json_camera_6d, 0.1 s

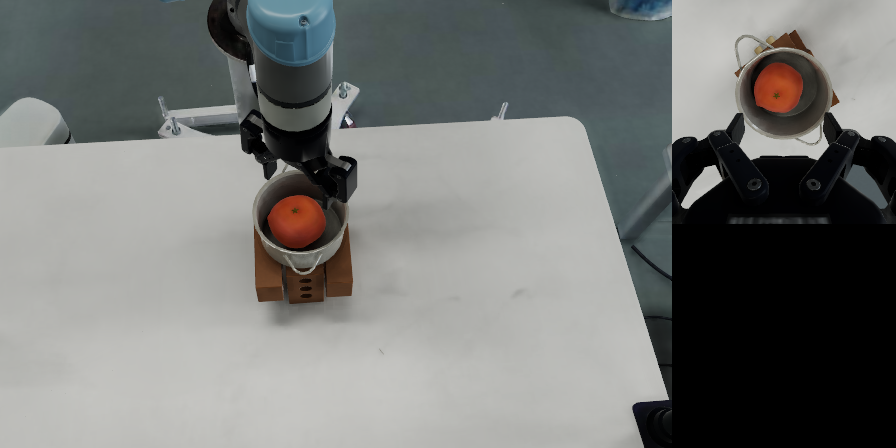R -46 -45 863, -3 47 88, 86 46 -22, 82. Camera 973, 2 -47 -88
{"arm": {"position": [-0.046, -0.045, 0.863], "rotation": [0.506, -0.756, 0.415, 0.862, 0.458, -0.218], "gripper": 0.082}}

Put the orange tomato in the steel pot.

{"done": true}
